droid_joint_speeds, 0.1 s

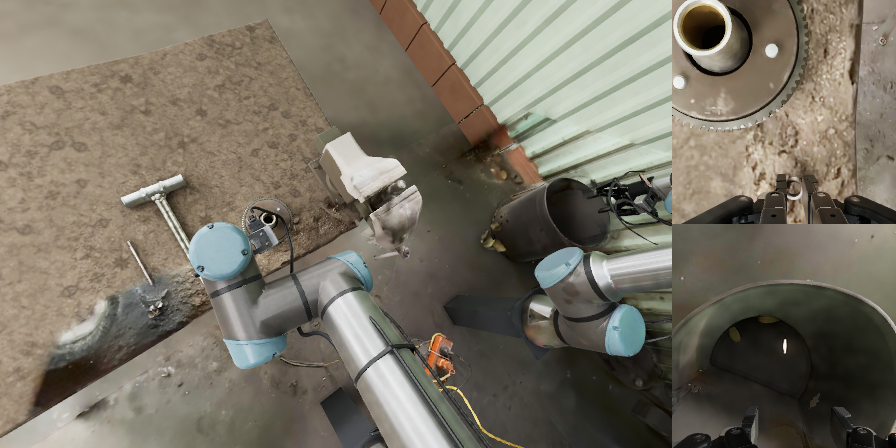R joints 4 -74 123 -140 -90 -7, 166 -773 401, 0 0 -100, 98 19 0, 60. L joints 82 -65 106 -131 -90 -98, 587 358 419, 0 0 -100, -100 0 0, 16. Camera 525 341 1128, 4 -32 -95, -51 -82 26

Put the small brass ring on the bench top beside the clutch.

[0.00, 0.00, 0.00, 0.00, 0.00, 0.00, 0.31, 0.00, 0.00, 0.00, 0.00, 0.00, 0.00, 0.37]
